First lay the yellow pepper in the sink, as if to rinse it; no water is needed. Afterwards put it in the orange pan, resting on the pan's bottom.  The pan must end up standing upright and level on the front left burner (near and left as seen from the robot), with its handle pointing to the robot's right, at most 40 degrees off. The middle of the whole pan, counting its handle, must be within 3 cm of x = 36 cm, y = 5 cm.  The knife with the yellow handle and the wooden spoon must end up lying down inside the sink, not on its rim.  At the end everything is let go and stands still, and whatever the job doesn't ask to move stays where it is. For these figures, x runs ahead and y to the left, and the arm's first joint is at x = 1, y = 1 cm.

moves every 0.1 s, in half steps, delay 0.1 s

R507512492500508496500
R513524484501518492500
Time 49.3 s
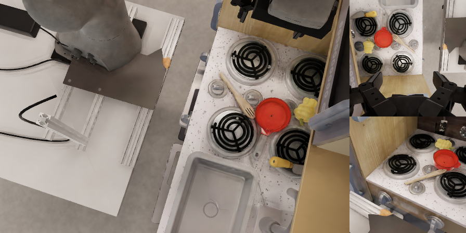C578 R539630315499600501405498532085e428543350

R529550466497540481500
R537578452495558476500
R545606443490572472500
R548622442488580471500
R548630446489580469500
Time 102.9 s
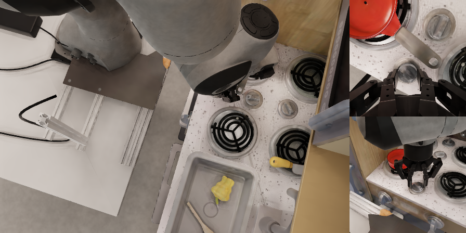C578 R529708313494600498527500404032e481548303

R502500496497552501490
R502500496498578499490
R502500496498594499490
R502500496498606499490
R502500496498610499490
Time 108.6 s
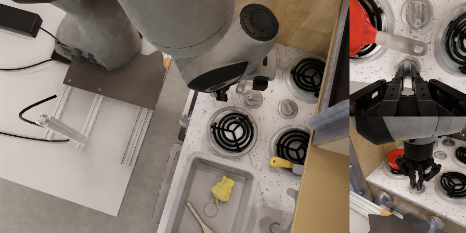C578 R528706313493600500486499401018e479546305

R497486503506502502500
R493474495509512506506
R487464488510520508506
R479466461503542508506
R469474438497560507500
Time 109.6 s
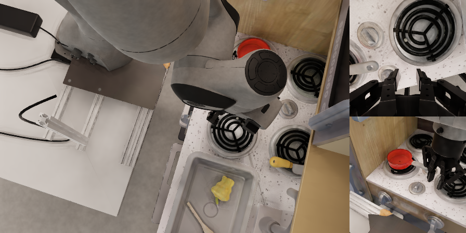C578 R527701297494599512436505423030e470544305

R492492402495598502500
R497492406501598498500
R500494409504600495500
R504500415509600493500
R507508419513600490500
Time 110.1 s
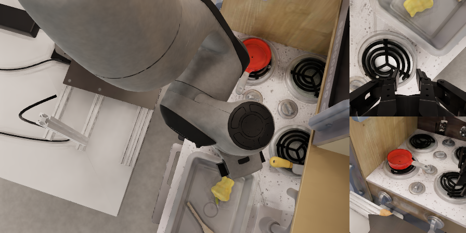C578 R526700280499599513406503467030e467545303

R513516421518600488505
R515522422519600486505
R517530421521600487517
R518536419520602489513
R521542418521602491525
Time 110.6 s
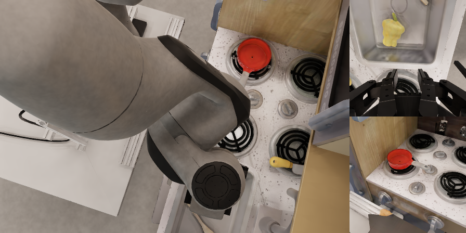C578 R525701264513597518404508527035e461549295

R521546418521600491514
R522546420520594493525
R522546425517588494518
R522538440514570497514
R521528454509552499500
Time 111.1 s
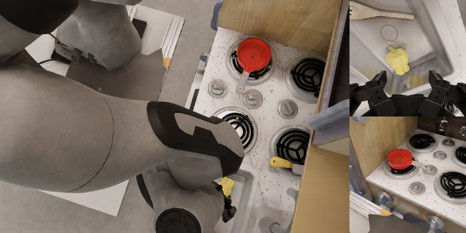C578 R525709249530593520439503579072e455560282

R518516471504534500500
R516506481499522502500
R512500487497514503500e529494503
R508498490495510502500
R508496490495508502500
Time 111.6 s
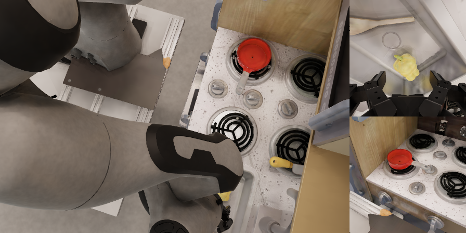C578 R527712246534592520453499588074e454564278

R505496489492506503500
R501496492494504504500
R498496495
R496492498
R494490498
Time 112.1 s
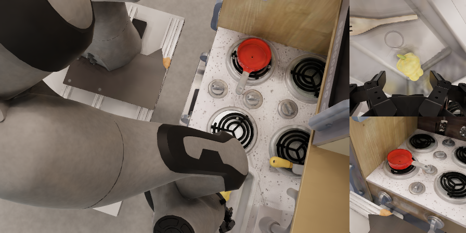C578 R529713245535592517455500589074e457564278

R492490499
R493494501
R493498506
R495500511
R497502514
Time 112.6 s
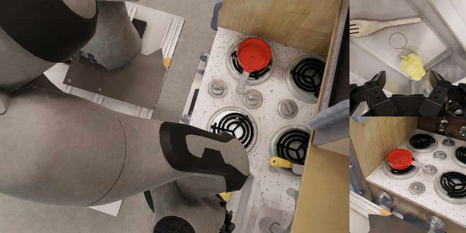C578 R528712243534593515455502590074e458563279

R497502512
R499500508
hold
hold
hold
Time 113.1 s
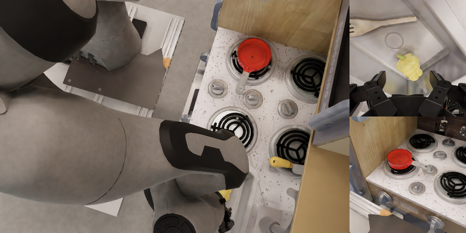C578 R528712245533593516455501589074e458563279

hold
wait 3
R506516502501496498500
R509530504501492498500
R513546505501490498500
R519562506499488497500
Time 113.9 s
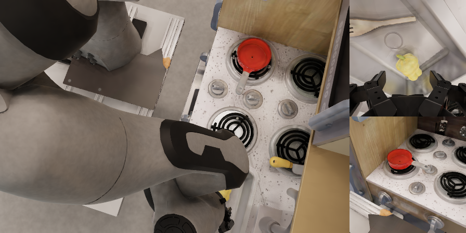C578 R528712245533593517455500589074e458563279

R523568501499488497500
R528570494498490495500
R528562485496494494500
R526556483497496492500
R520548482496496494500
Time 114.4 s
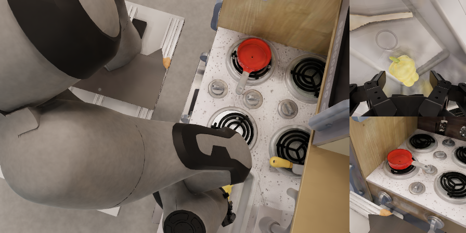C578 R529718248530593519452498588074e462566276

R518542483496496494500
R516538483496496494500
R516534483496496494500
R513530484496496494500
R513530484496496494500
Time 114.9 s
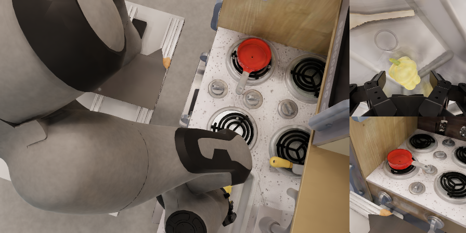C578 R530720248531593519452498588074e463569274

R510528485496496494500
R507526492498496495500
R504522500500496496460
R502514505500496496460
R502510505499498497460
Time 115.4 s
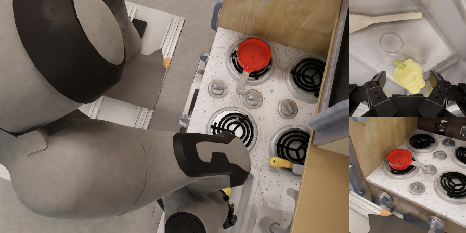C578 R531722246532593518451500587066e462571273

R500510504499498497460
R501510507501498498460
R501510507501498498460
R501510507501498498460
R501510507
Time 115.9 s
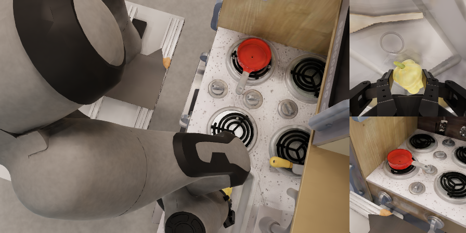C578 R531722246532593518451500587047e462571273

R500510506
R500510506
R500510506
R499510508
R497496503
R496482498
R500450500502498496490
R506418502502496496490
R523380518502490494490
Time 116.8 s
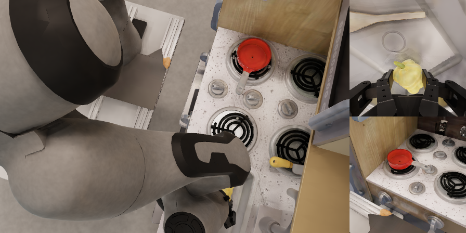C578 R532721245533593517450502587047e461570273

R531352534502484494490
R538344565502478496490
R539350589502474501490
R536374618502472505490
R533398637503470508490
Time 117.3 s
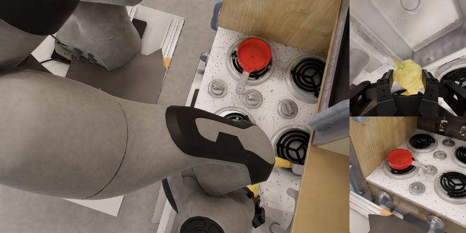C578 R543700248540589521443506582047e456561281

R525430655503470510490
R519452665504470512490
R507478673503470514490e549440591
R497492678502468516490e554448585
R485506675501468518490
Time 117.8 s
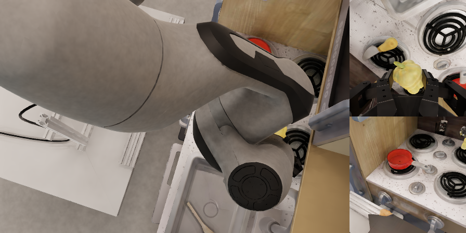C578 R557685277536588531427506568047e460551293

R478512670499470519490
R468520664498472516490
R463524660494474515490
R455528652492476514490
R450534650490478513490
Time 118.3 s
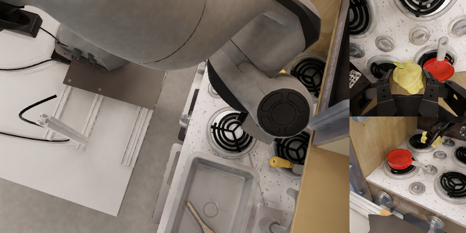C578 R559684306527588539415503553047e465547299

R447540630490482513490
R448544611490486513490
R455550574490492513490
R460554544493498512490
R468556515493502512490
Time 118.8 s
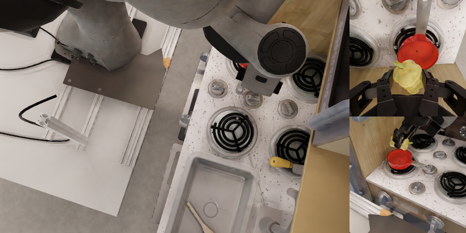C578 R556689331520589541408503539047e471547301

R472556499495504511490
R479544494496506509490
R485532494500504506490
R493518497
R496510500
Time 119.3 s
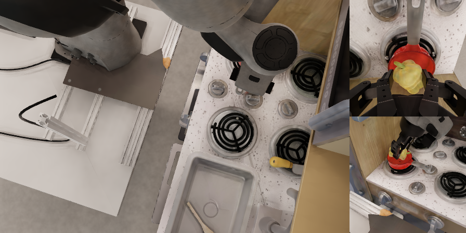C578 R553697332517591537408501538047e480549301

R497506503
R494506504
R494506504
R494504504
R496504505
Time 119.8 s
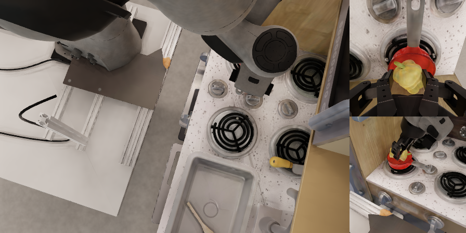C578 R552698332517591538408501539047e481549300

R497502503
hold
hold
hold
hold
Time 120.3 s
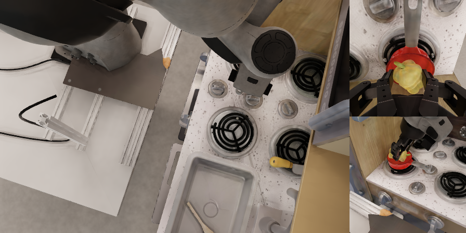C578 R552698332517591538408500539047e481549299

R500498500499500502514
R500498500499500502510
R500498500499500502510
R500498500499500502507
R500488496
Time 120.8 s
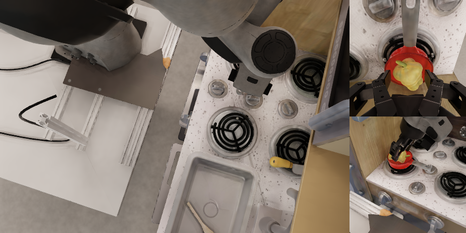C578 R552698333516591539408500539057e481549299

R499480493
R496462477497506501500
R492448456497514503500
R491458410493536506500
R488476370491556511500
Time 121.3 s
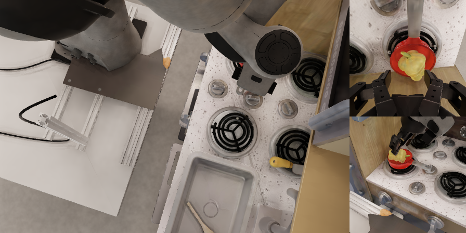C578 R555693332519589541410500543057e477548300

R490502338490576513500
R496514324492590514500
R506518317492598510500
R510518316493600506500
R515514325494600498500
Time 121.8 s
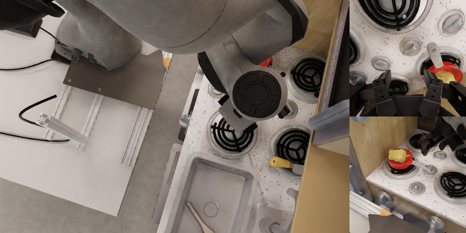C578 R555693302532591526441497581057e471547300

R520512333497600492500
R524512350500598485495
R524516361501592481495
R523516397503574482495
R519516426504556484500
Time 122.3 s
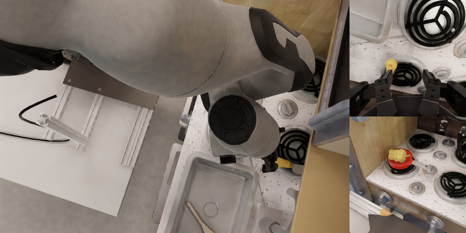C578 R557694271544590499496503600052e472553292

R517512459503534488500
R512504477501522492500
R508498486500514496500
R505496489499510497500
R504494491499508497500
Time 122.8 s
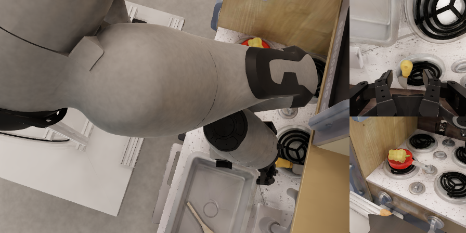C578 R558696265547588493513501599052e470560283

R504494491499508497500
R502494494
R503496497
R504498502
R503498503
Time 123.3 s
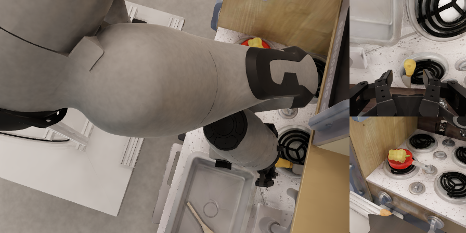C578 R558696264547588491516501599052e470560283

R503500503
hold
hold
hold
hold
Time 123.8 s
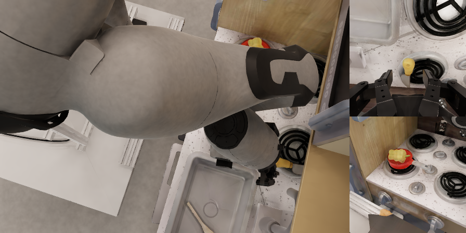C578 R559696264548587491517501599052e470561282

hold
R503510499497498492500
R506522502495496485500
R510536506496498483500
R512550513499498482500
R514552514501498487494
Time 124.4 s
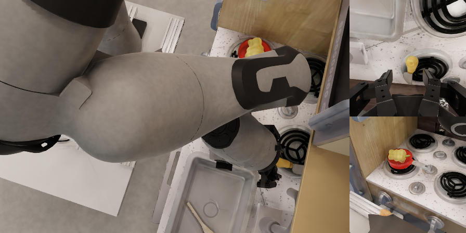C578 R561697263553584488516503599052e467567276

R515550510500496494494e503568456
R512540503498496499490e518538477
R509528493
R507518492
R507510494
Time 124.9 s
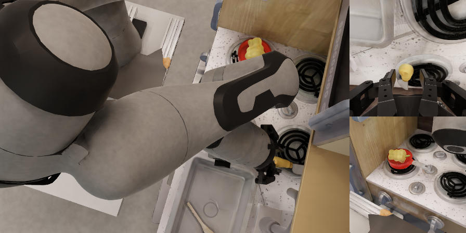C578 R563703265558581490516501599042e464579268

R503508497
R500510496
R497510497
R497510497
R499508497
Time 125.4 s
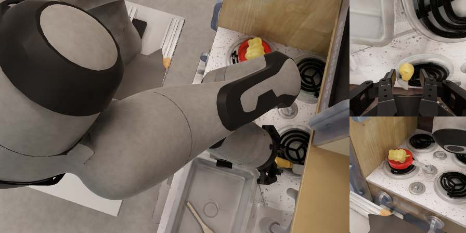C578 R563704264558581489516502599042e465579268

R499504497
hold
R499498497
R497498497
R497498497
R497498497500500500491
R497498497500500500491
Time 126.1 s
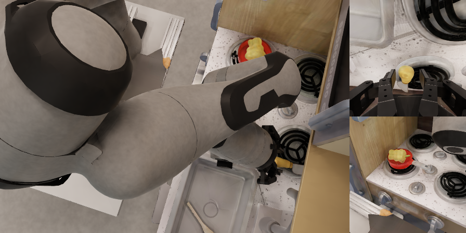C578 R564705264557581489515503599042e467579268

R497498497500500500484
R495498485499500502493
R495498485499500502467e503488508
R494498478497502501473
R494498478497502501474
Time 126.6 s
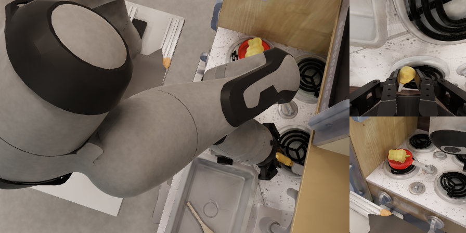C578 R564705267557581490514502599026e467579268

R494500478497502501474
R494500478
R494500478
R494500478
R494500478
R494500478
R494500478
R494500478
R493492480
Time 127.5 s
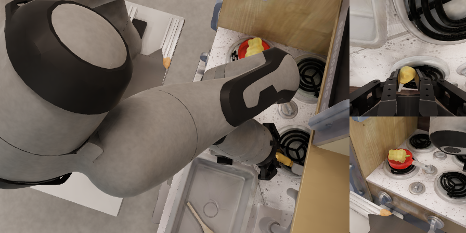C578 R564704267557581490515502599025e467579268

R490486481
R479470478499492502490
R465454475500486500490
R437446464504466502490
R413442460506452502490e374404572
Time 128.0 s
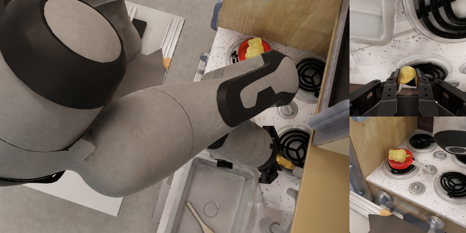C578 R564703265558581490514502599025e466578269

R379450453505436504490
R358460446502428505490
R354472445500426504490
R364480440498428504490
R388492441495436502490
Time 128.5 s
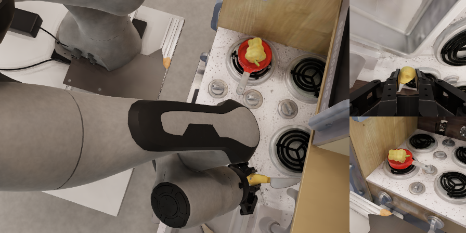C578 R543696252556581516475498597025e442566279

R405504442492440503490e461508510
R421528446491448505490e487518490
R432544451491452507490
R453566457491456507490
R472584463491458507490
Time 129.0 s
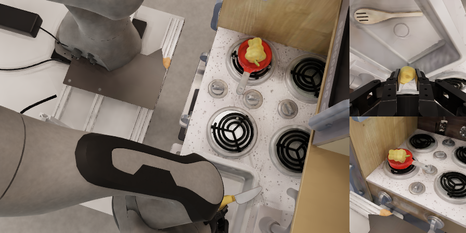C578 R524700240544586527446502584025e436567280

R495596474493464506490
R509602482496470505490
R516590492499478502490
R519576497501484498490
R514554497500490494490
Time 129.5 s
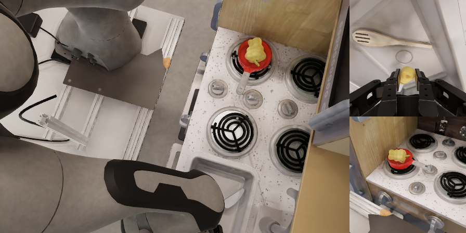C578 R522716235532590529432501574025e443575272

R510536497500494494490
R509518495500496494490
R508508497500496494490
R510504497499496493490
R510504497499496493490
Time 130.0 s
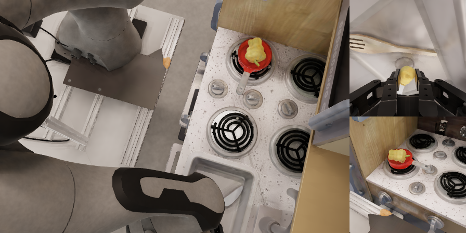C578 R522722235532590530431500572025e445580269

R510504497500496494490
R510504497500496494490
R509502499500496494490
R509502499
R506500500
R506498502
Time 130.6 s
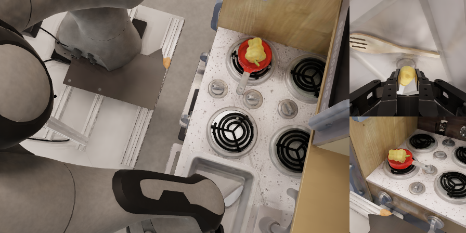C578 R523723234532590530429502571025e444581268

R504496502
R501494503
R501492503
R501492503
R501494503
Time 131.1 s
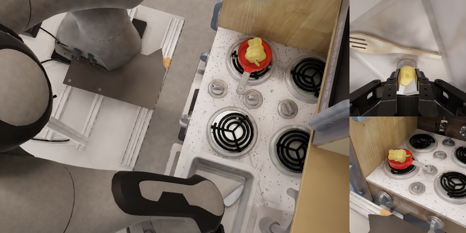C578 R523723234533589530429502571025e444582268

R501494503
R500496504
R500496504
R500498504
R500498504
R500498504
R500498504
R500498504
R500498504499502502518
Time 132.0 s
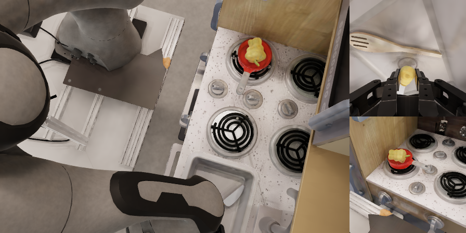C578 R523722234534589531429503571024e443582268

R498498504499502502518
R499498502499502502518
R496500500499502502512
R488496497
R484490496
